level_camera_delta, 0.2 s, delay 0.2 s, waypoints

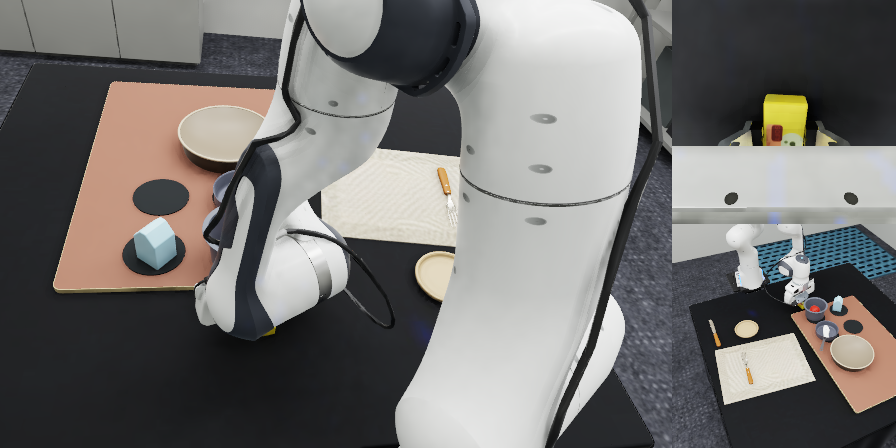R -17 707 503, 0 100 -1, -91 0 -42, 33. Camera 727, 10 69 72, 99 -15 0

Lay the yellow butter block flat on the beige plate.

R500499501500500500467
